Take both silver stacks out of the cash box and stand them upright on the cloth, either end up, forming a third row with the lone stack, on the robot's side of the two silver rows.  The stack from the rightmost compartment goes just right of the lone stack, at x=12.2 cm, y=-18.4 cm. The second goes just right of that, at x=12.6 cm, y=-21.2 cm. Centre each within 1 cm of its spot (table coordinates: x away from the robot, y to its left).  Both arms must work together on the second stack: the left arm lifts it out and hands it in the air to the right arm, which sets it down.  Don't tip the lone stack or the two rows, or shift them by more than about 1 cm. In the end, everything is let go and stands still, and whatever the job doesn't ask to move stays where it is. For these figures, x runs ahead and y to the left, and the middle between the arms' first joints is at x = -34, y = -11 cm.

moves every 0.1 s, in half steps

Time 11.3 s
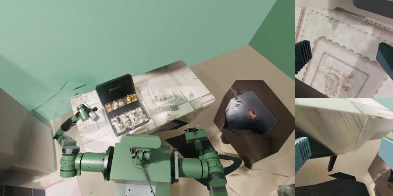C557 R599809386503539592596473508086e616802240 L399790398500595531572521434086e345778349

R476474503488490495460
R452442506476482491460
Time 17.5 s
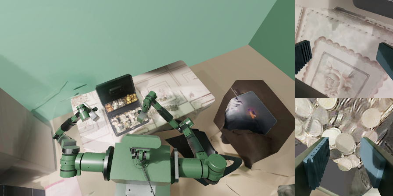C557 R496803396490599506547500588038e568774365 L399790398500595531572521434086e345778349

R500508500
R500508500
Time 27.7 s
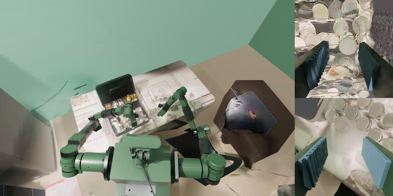C557 R530795404466594500550518585043e598782361 L474801387499600501535501406038e403771379

L500508498
hold
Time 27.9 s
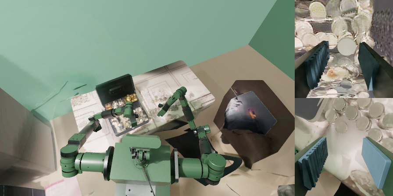C557 R530795404466594500550518585043e598782361 L474802387499600501535501406038e403772379

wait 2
L502500498
L502502498
L502504498
L502504498
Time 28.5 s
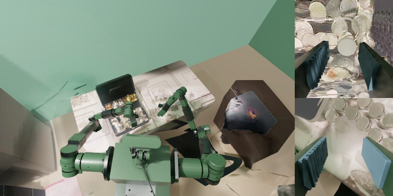C557 R530795404466594500550518585043e598782361 L474802387499600501535501406038e403772379

L502504498
L500504500
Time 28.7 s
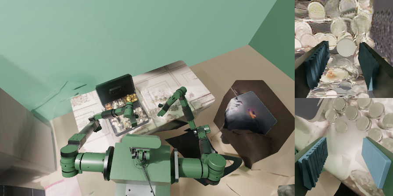C557 R530795404466594500550518585043e598782361 L474803387499600501534501406038e404772379

L500504500
L500506500
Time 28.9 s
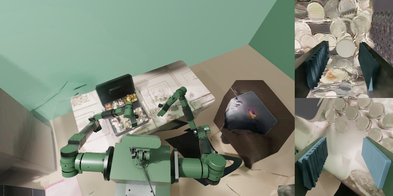C557 R530795404466594500550518585043e598782361 L474803386500600501534501406038e404773379

L500506500
L500504500
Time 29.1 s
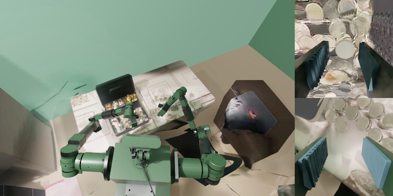C557 R530795404466594500550518585043e598782361 L474803386500600501534501406038e404773378

L500504500e508510492
L500504500e508512492
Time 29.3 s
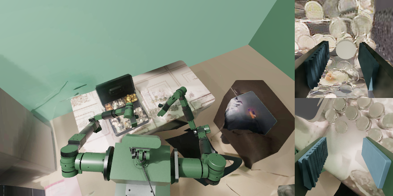C557 R530795404466594500550518585043e598782361 L474804386499600501534501406038e404774378

L500506498
L502506498
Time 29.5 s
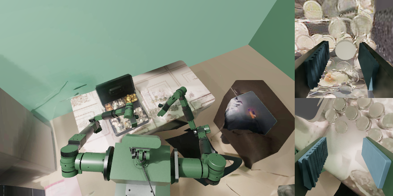C557 R530795404466594500550518585043e598782361 L474805386499600501535501406038e404775377

L502504500
L500504500
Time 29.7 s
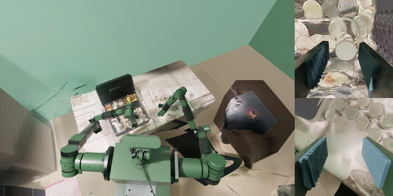C557 R530795404466594500550518585043e598782361 L474805386499600501535501406038e404775377

hold
hold
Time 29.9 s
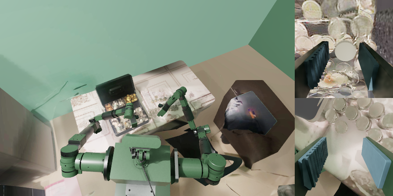C557 R530795404466594500550518585043e598782361 L474805386499600501535501406038e404775377

hold
hold
L500500500498500500462
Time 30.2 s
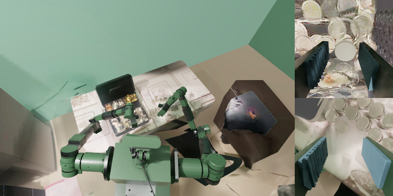C557 R530795404465594500550518585043e598782361 L474805386499600501535501406031e404775377

L500500500498500500462
L500500500500500500478
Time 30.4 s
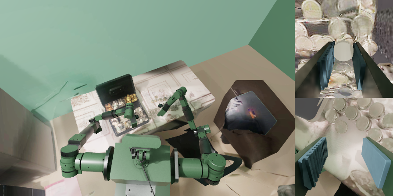C557 R530795404465594500550518585043e598782361 L474805387499600500535500406023e404775377

L500500500500500500478
L500500500500500500478
R498492502497506514500 L500488500
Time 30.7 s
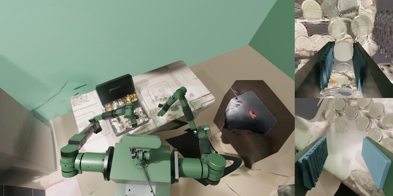C557 R530795404464593500550520584043e599783361 L474805386499600500534500406023e404775377

R494484502493512528500 L500476500
R494476502490514533500 L510466507503504490490
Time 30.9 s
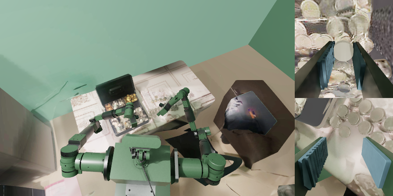C557 R529793404454589499551528581043e599785358 L475803386501600500534500406023e404774377

R492472500490514533500 L523460515507508482490
R492468502490516535500e519520475 L527458517509510480490
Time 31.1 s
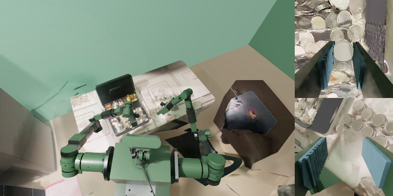C557 R528789405443582499552537577043e600788356 L478799387508600502530500405023e404773378

R492468502490516535500e519522475 L527458515509510480490
R494470504490514533500 L525458515509508478490
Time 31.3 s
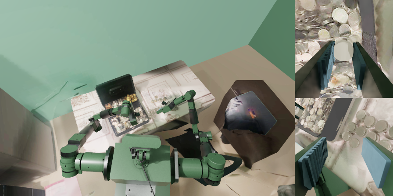C557 R527786405433574499551546573043e602790353 L480794389516599505527500404023e403773379

R492470502490514533500 L525460517509508478490
R492468502490516533500 L527460517509510480490
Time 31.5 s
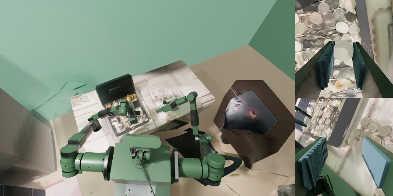C557 R526783405425566501548555568043e601793350 L483790390524597507523501403023e402772379

R492468502490516533500 L527458515509510480490
R492468502492514534500 L525458515507508480490
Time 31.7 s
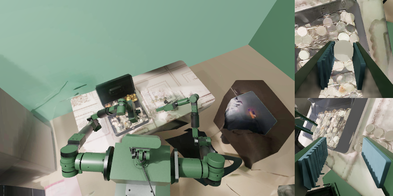C557 R525780406419559502546561564043e600795347 L485787391530595509521503402023e401772379

R492470502492514534500 L525458517507508480490e504512492
R490470503490514533500 L527458517509510478490e505516490
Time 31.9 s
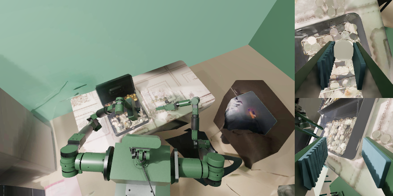C557 R524776406411545506540570559043e598799342 L488780395539591512517505402023e401772379

R490468503490514533500 L529460513509510478490
R492468502490516535500 L527460513509508480490
